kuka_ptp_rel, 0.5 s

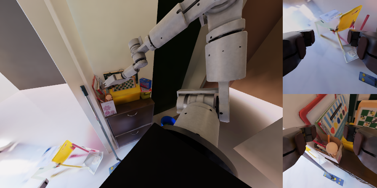R joints 65 79 96 101 -88 -1 87, 676 -296 308, 81 15 -56, 2 -97 -24, 87. L joints -80 -89 106 -99 19 44 -27, 667 430 -233, 74 0 -67, 2 -100 2, 102. Torso joints 217. Base. Head -50 36. Camera 33 -46 670, 54 -61 -58, -75 -66 -1

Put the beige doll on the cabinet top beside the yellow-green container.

R: PTP_REL {A1 -5.21, A2 3.11, A3 16.22, A4 -5.32, A5 3.94, A6 26.17, A7 -4.17}
R: GRIP(86.9)
